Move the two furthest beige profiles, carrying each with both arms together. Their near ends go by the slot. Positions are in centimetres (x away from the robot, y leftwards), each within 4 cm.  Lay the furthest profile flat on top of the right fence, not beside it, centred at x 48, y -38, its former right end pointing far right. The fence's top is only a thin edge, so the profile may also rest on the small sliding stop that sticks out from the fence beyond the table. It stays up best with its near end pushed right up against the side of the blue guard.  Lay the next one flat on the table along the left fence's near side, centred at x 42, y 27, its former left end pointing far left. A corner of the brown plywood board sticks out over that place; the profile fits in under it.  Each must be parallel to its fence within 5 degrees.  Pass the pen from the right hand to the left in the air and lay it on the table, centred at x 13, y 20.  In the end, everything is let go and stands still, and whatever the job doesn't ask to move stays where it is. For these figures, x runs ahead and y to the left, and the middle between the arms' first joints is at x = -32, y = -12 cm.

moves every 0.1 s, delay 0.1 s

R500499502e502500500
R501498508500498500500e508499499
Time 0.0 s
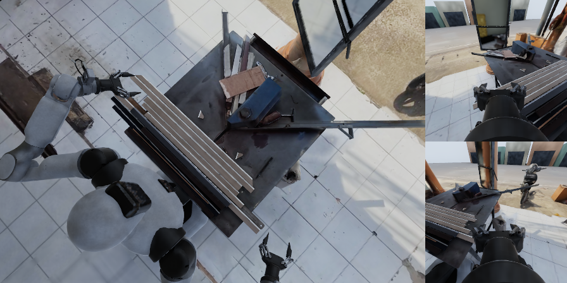C579 R569766210535559573590499457090e463736118 L415767377574560530537500407090e318734274

R503496517501495499500e517498498
R504494525502493499500e526496497
R505492532502492499500e533495497
R504490539502490499500e541493499
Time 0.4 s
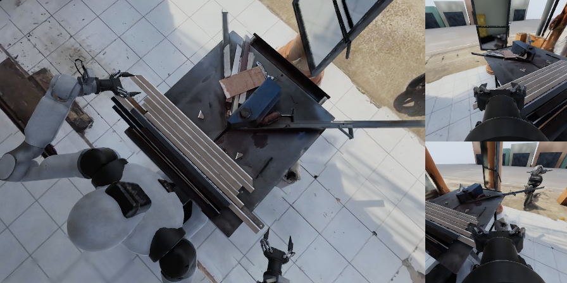C579 R570764220529557577594498466090e473734117 L415767377574560530537500407090e318734274

R502489546502488499500e548491501
R499488552501487499500e553488504
R496488557501486499500e558485508
R492488561501484499500e561483513
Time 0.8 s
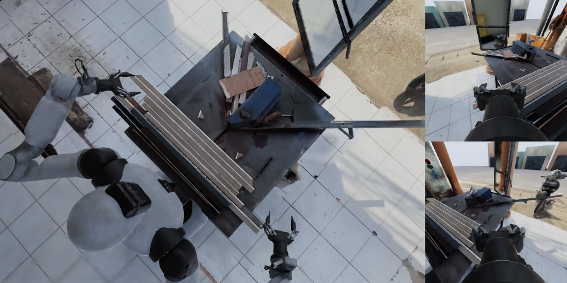C579 R569758244512555583599498487090e496729120 L415767377574560530537500407090e318734274

R488488563501484500500e563480519
R483489566500484500500e564476525
R477491567499483500500e564473532
R471493567498483499500e562471538
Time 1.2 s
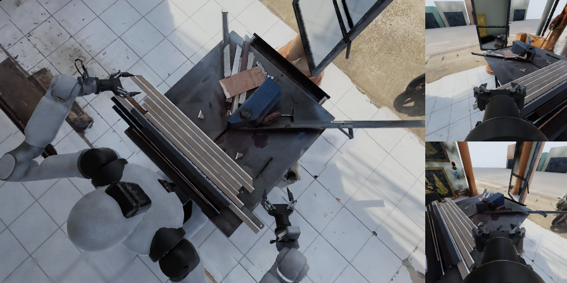C579 R560754271492555583599498511090e521719132 L415767377574560530537500407090e318734274

R467495565497483499500e558468545
R461498563496483500500e554467551
R458500561496484499500e548463557
R455504557495485498500e541462561
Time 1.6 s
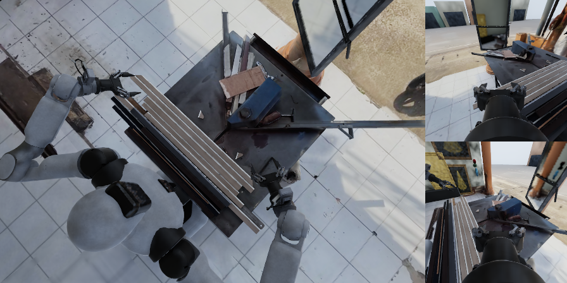C579 R546753294475558578595498531090e540707150 L415767377574560530537500407090e318734274

R452508553494485498500e534462565
R450511548493486498500e527463569
R451514543493487497500e518464569
R451516538493488496500e511466568
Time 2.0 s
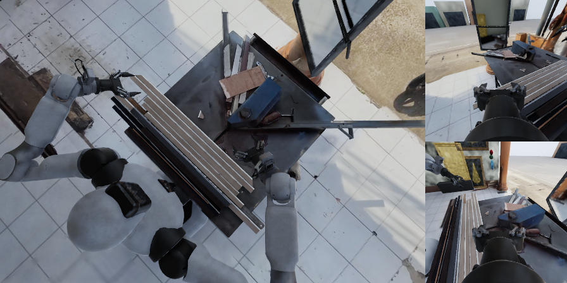C579 R525757314462566565586499550090e552692176 L415767377574560530537500407090e318734274

R452519533493489496500e504468567
R454520528493489496500e498470564
R458522523493491495500e492473561
R461522519494492495500e488476556
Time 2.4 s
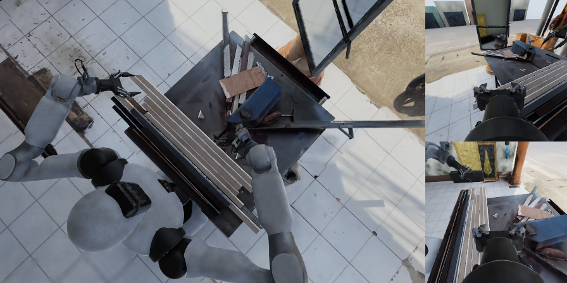C579 R505765326457574552578501563090e552680202 L415767377574560530537500407090e318734274

R464522515494493495500e485480551
R470521512495494495500e484483545
R474518509496495496500e484486539
R479516507496496496500e485489533
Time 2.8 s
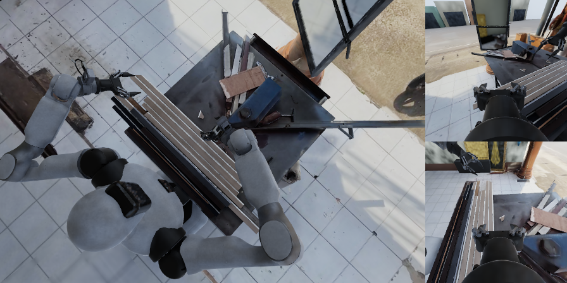C579 R491774331457580542572501570090e547673221 L415767377574560530537500407090e318734274

R484513506497496496500e487492526
R489510504498498497500e490494519
R494506503e494496510
R498502501e497498504
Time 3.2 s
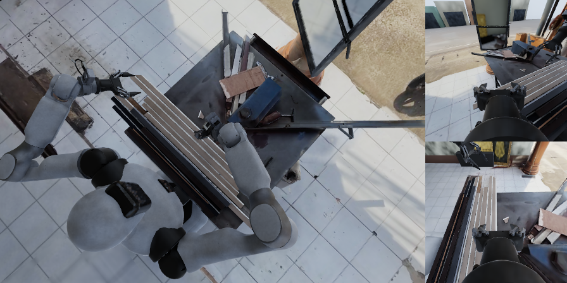C579 R485778333459583538569501572090e542670230 L415767377574560530537500407090e317733275

hold
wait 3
R498503502500499500495 L499504504501505503495
R496505504500499500495 L499509508501510506495
R496506504 L497509510501509506500e495470527
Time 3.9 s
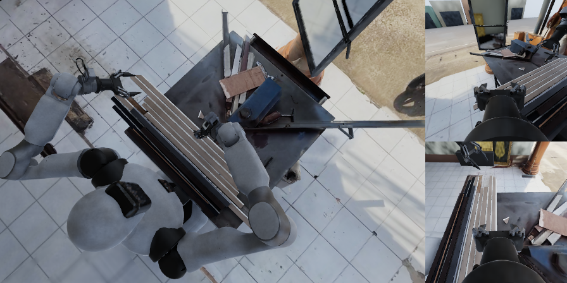C579 R485779333459583538569501573086e542670231 L415768378574562525530503405086e317730279

R496506505500500500494 L496509510501509507495e496468525
R496506505500500500495 L495512510501510508495
R496505505 L497510510501509507500
R495505505500500501494 L497510510501509507494
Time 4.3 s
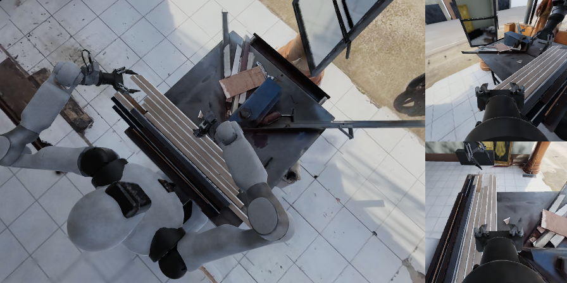C579 R483781335459583538569501573081e542672234 L414773382570570515514507401081e316721291

R495506506500500501494e504510506 L497510510501510507495
R496505505e504510505 L497509510501509506500
R496505505500500500494 L497509511501509506494e505487525
R495506506500500500495 L497510511501510507495e507487527
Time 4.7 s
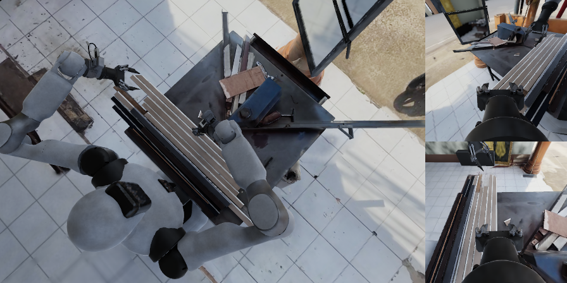C579 R482783336459583538569501573075e542674236 L413776385566575507501509400076e318717301

R495506505 L497509510501509507500
R496505505500501500494 L497508510501509506494
R496505505501501500495 L498509511502511507495
R495506504e503510504 L498509510502509506500
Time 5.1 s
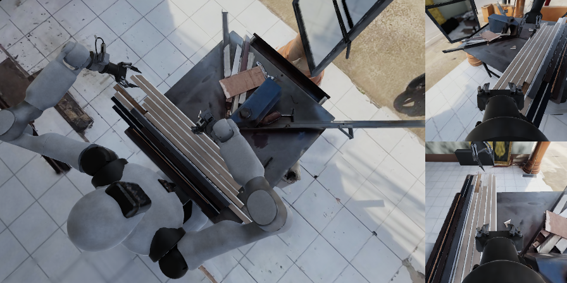C579 R480786338459583538569501572068e542677239 L413780389557582499483510402068e322714312

R495506504500499500494e503511505 L498509510501509506495
R495506505500500500495 L496510510501510507495
R496505505 L499508510501509506500
R495506504499500501494 L498509510501509506494
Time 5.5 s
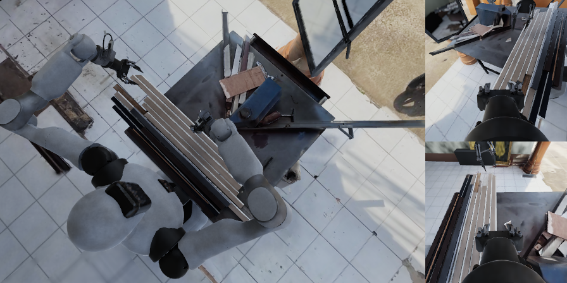C579 R478789340459583538569501572063e542679241 L411784392549587493469510406063e326713321

R495506505500500501494 L498510511501510507495
R495505505 L498508510501509506500
R495504504500500500494 L498507509501509505494
R496504505500500500495 L498508508501508505495
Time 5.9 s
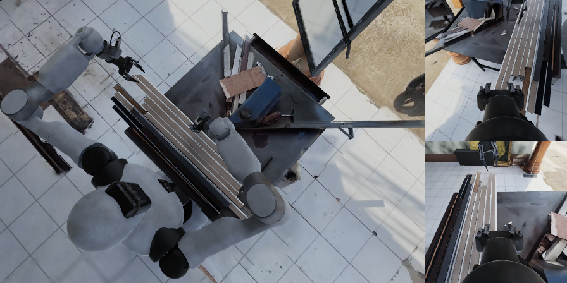C579 R477790341459583538569501572057e542681243 L411787395541590488457508410058e330713328

R497504505e503511504 L499507508501507505500
R497504504e504511502 L499506507501507505500
R497503503500500500495 L499505507501506504495
R498503503500500500495 L499505506501505503495
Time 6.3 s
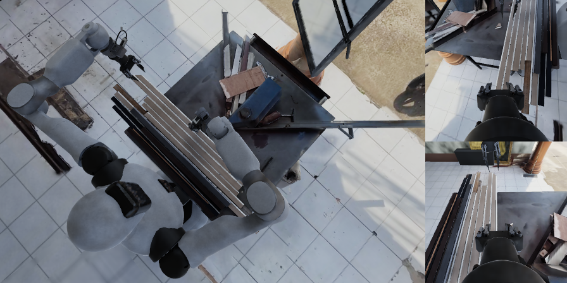C579 R475792342459583538569501572053e542684245 L410790397533593486447506415054e334713333

R498503503 L498505505501505503500
R498503503 L499504504501505503500
R498502503 L500504504500504503500
R498502503 L500503504500504503500
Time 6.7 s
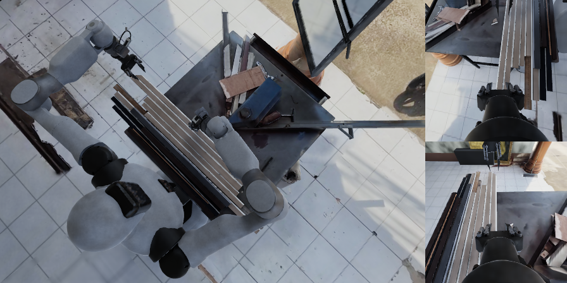C579 R475793343459583538569501572050e542685246 L410792399528595484441504420051e336713337

R499501503 L500503504500503502500
R499501503500500500494e503508500 L499502504501503502495
R498501503500500500494e503508500 L498503504501503502495
R498502503 L500503503500503502500
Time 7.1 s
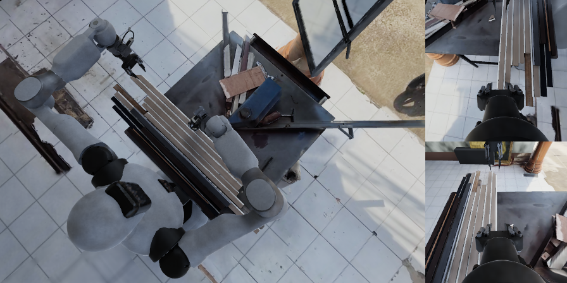C579 R474794343459583538569501573046e542686246 L409793401525596484437503422047e338713339

R499502503 L499504503500503503500
R499502502 L499504504501504503500
R498502502 L500503504501504502500
R499502503 L500503503500504502500
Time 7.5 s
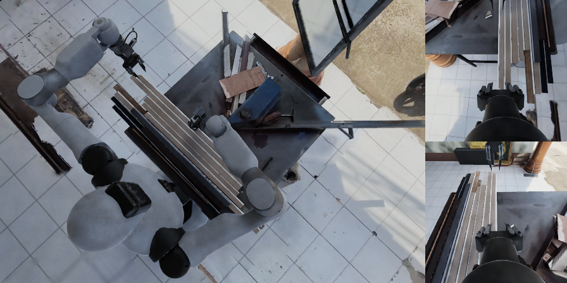C579 R473795344459583538569501573045e542687247 L409795402520597483433501426047e341713341

R498502502 L499504503500504502500
R499501502 L499503503500502502500
L499502501
hold
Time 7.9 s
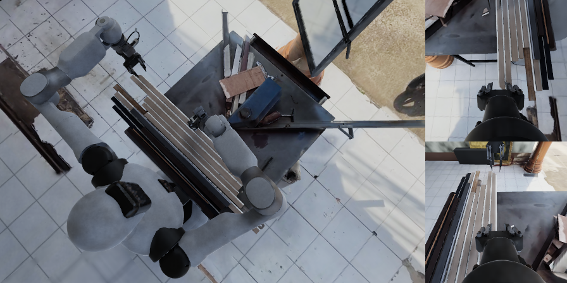C579 R473795344459583538569501572045e542688248 L409795403518597483431500428047e342714342

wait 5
L500504496
L500507492
L500508489500499500500
L500508493
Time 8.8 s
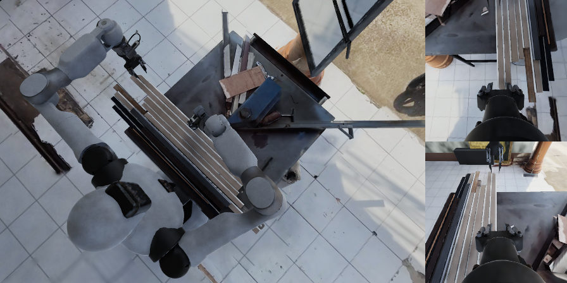C579 R473795345459583538569501572045e542688248 L409798401518597483432500427047e341713342

L499508497
L499508499
L500508499
L500505500
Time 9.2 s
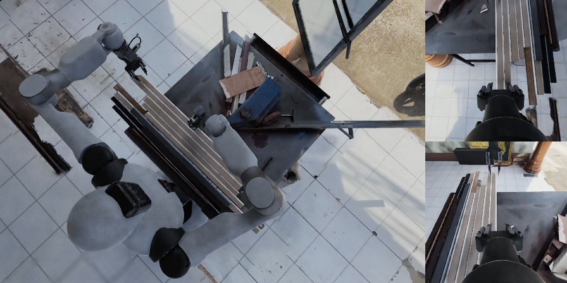C579 R473795345459583538569501572045e542688248 L409801400518597483432500427047e341713341

L500502500
L501501501
L502501501
L503500503
